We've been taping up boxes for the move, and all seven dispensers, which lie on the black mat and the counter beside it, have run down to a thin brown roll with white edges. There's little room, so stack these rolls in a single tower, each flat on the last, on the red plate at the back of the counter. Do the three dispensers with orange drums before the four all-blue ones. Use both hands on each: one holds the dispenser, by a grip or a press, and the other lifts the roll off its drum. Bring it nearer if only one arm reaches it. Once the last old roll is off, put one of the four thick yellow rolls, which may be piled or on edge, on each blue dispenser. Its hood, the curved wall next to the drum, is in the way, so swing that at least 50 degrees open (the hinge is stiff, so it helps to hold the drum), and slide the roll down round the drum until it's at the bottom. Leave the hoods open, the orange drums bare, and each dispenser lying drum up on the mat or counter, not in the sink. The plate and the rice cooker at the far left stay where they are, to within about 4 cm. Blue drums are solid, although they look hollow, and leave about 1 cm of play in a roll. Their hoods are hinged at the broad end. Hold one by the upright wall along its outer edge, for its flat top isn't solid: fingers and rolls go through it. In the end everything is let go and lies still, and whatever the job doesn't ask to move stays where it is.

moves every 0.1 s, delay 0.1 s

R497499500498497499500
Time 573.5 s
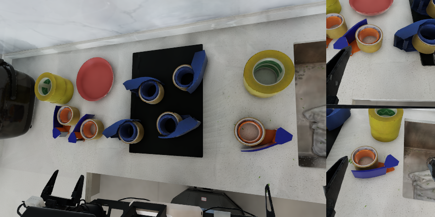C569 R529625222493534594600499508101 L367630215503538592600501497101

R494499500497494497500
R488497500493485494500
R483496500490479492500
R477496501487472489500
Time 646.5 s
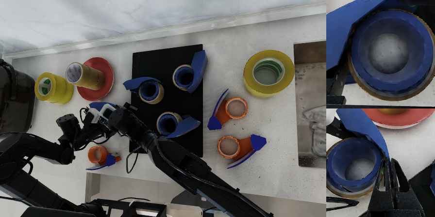C569 R391663275429544554561501579003 L383673267540574554581498442092

R499500500 L499499498501504500490
R499500502500498500498 L499500495501508500490
R499501504500495500498 L495500490500515500490
R499501507500493500498 L493500486499521500490
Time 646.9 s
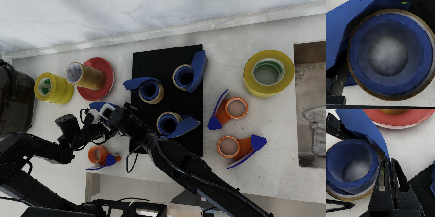C569 R391663276428545554560501580003 L383673266543573553578499437092

R498500508500491499498 L490500483498525500490
R498500509500490499498 L487500482499527500490
R498501510500491500498 L484500483498528499490
R499501512500491500498 L483500485497528499490
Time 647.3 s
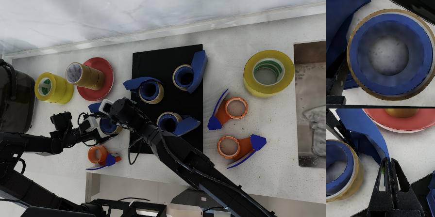C569 R390663278422545542548501588003 L380673258560574530543502410092

R499501511501492500498 L483501489497524499490
R499501511501493500498 L483501492497521499490
R498501508501495500498 L486501495498515499490
R499501506500497500498 L490501498498510500490
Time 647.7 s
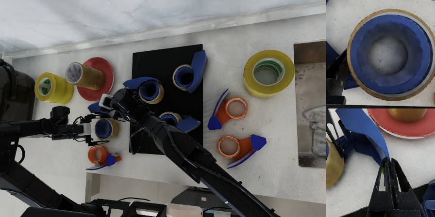C569 R389663281417545533538501593003 L374673253568573506508501400092

R500501503 L494495499498504501490
R500501502 L497489500
L498476500
L498465500
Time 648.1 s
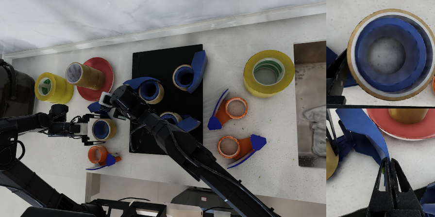C569 R388663282417545532536501593003 L373670252568573500502498400092

L497457504501498500490
L496455508501496500490
R501501501501500500524 L493455523501490499490
R501500500500500500524 L491455535501486499490
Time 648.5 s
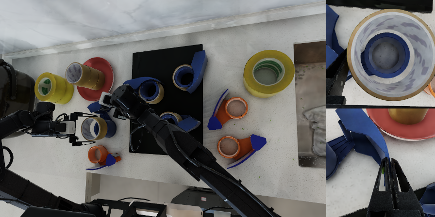C569 R388663282417545532536501593006 L372654254568573502506497400092

R503496499500500500516 L488460543501484499490
R504492497 L487463546501483499490
R512481495 L485468548501482499490
R518467496 L484471549501482499490
